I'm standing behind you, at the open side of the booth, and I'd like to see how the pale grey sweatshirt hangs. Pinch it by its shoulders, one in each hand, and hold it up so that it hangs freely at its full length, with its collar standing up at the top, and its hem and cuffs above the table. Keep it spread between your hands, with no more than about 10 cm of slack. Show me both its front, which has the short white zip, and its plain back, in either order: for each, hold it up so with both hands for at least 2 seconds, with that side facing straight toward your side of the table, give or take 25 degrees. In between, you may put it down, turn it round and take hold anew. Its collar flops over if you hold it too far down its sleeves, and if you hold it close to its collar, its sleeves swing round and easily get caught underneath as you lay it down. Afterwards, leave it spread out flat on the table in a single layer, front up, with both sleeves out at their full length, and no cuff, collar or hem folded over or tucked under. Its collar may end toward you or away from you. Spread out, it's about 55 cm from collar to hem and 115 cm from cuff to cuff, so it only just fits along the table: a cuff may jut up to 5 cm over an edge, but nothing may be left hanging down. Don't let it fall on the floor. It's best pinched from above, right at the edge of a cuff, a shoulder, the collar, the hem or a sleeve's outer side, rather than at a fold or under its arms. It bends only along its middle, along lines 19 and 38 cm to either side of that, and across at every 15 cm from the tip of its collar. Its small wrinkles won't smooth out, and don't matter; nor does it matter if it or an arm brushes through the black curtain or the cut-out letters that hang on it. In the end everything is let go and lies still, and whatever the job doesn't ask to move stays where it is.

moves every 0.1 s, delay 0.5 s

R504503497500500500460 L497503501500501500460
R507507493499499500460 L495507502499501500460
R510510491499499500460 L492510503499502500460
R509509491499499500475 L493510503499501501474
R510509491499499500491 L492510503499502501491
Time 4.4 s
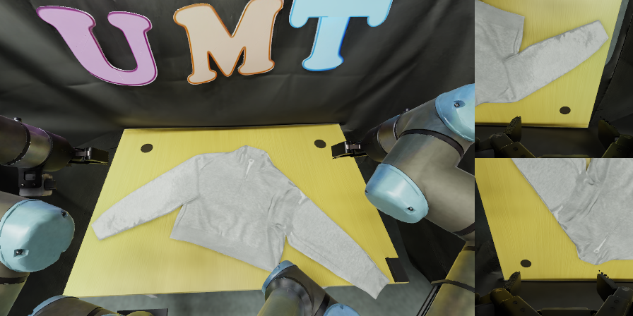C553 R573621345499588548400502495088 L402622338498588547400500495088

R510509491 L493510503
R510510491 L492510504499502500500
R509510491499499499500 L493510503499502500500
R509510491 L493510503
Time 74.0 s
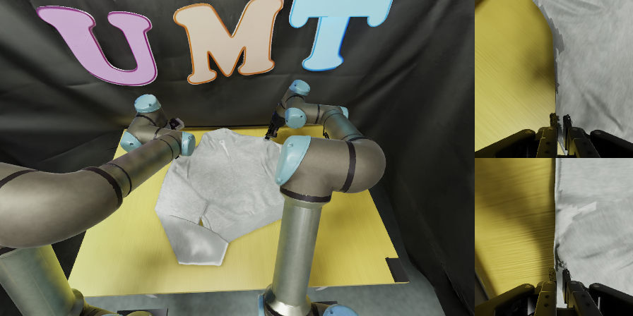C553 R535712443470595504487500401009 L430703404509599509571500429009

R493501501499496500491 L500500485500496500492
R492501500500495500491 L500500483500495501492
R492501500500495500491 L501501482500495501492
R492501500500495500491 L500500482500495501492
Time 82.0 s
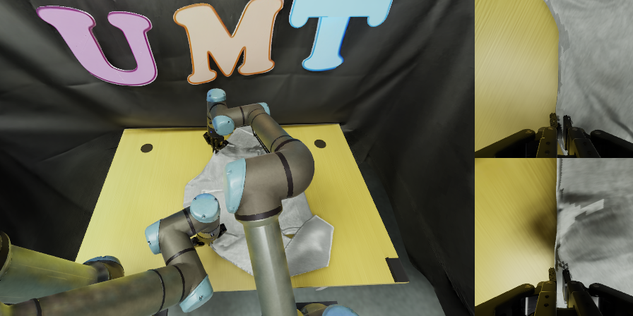C553 R471722427494599492587502451009 L473718316495600503588503547009

R498500499 L500504498
R498500499502499499491 L500504498
R498499500 L500504498500499500491
R498499500 L500503498
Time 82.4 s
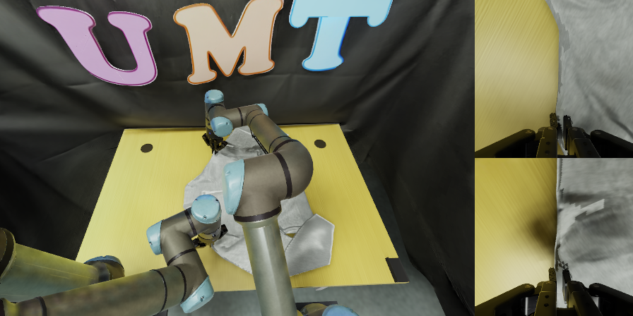C553 R470722427495600492588501453009 L474719315496600502587503549009

R498499500501500499491 L500503498
R498500499 L500503498500499500491
R498500499501499499491 L500504498
R498500499 L500504498499499499491
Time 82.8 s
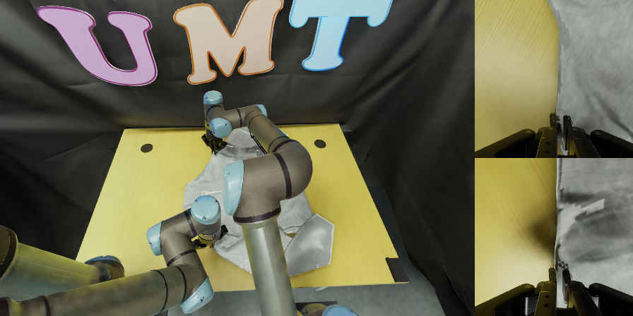C553 R470723426496600493588500453009 L474720315497600502587502550009

R498500500501499499491 L500504498
R499500500 L500504498
R499500500 L500503498
L499502498
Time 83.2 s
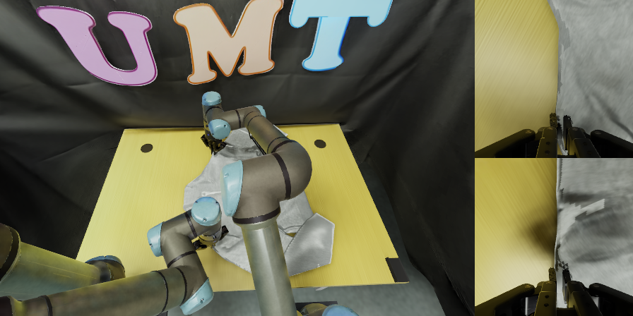C553 R469723426497600494589500454009 L475720314497600503586501551009

L499501498
L499501499
hold
hold
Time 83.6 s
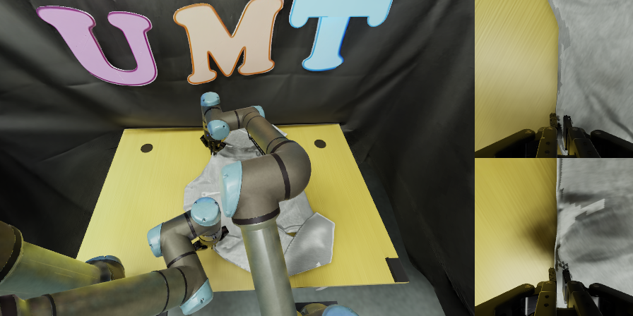C553 R469723426498600495589500455009 L475721314498600502586500551009

L498501499
L498501499
L499501499
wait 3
R500500500501500500535 L499501499500499500535
R500500500501500500535 L499501499500499500535
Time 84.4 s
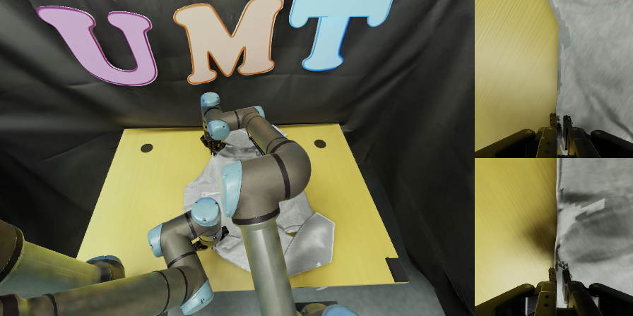C553 R469723426498600495589500455009 L475722314498600502586501551009

R500500500500500500535 L499501499500499500535
R500500500500499500523 L500500500500500500524
R500500500500499500509 L500500500500500500510
R500503499
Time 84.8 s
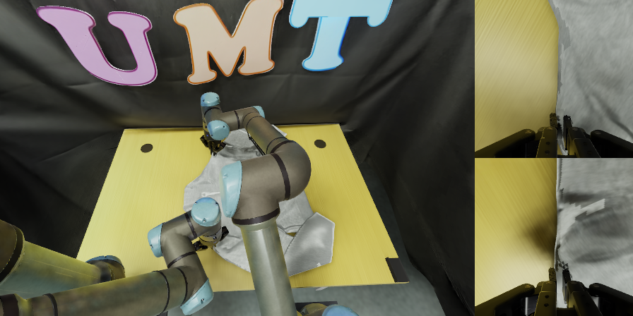C553 R469723426498600495589500455009 L475722314498600502586501551009

hold
hold
hold
hold
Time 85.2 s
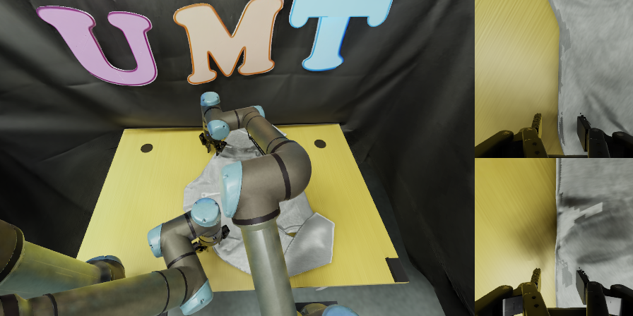C553 R469723426498600495589500455044 L475722314498600502586501552044

hold
hold
hold
hold
